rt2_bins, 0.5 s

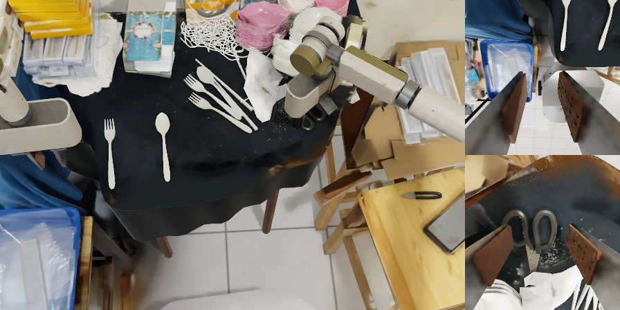R 615 -226 44, 0 0 -100, -57 82 0, 58. L 490 290 218, 0 1 -100, 0 -100 -1, 31. Camera 59 17 1119, 40 -5 -91, -13 -99 0

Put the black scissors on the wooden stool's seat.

0 128 127 125 128 128 128 79 128 128 128 128 128 128 164
